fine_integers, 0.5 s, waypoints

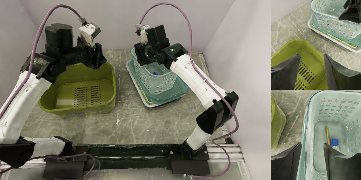R 401 -68 286, 70 35 -62, 49 -87 6, 43. L 330 121 368, 70 -57 -42, -63 -78 1, 45. Camera -124 -3 853, 51 -4 -86, -1 -100 4
40144,-6846,28614,-25890,-7208,-12728,4269,32972,12150,36839,22461,-7901,14257,4506

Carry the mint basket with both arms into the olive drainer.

39141,-6395,23943,-25803,-7121,-13550,4364,32956,12152,36844,22455,-7890,14252,4374
